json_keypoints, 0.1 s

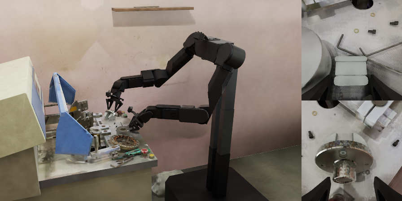R 568 -300 57, 40 31 -87, 62 -78 1, 57. L 517 -60 17, 67 -33 -66, -42 -91 2, 53. Camera 996 1621 834, -32 -88 -34, -94 35 0
{"right": {"points": [521.0, -336.3, 160.8, 544.3, -269.3, 56.6, 592.5, -329.7, 57.2]}, "left": {"points": [436.2, -21.1, 96.3, 501.5, -93.7, 17.5, 532.3, -27.2, 15.8]}}

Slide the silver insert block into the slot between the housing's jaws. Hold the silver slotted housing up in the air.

{"right": {"points": [523.6, -325.9, 156.2, 546.1, -257.6, 52.8, 594.9, -317.1, 52.7]}, "left": {"points": [436.9, -23.9, 94.4, 502.1, -95.7, 14.9, 533.4, -30.2, 14.6]}}
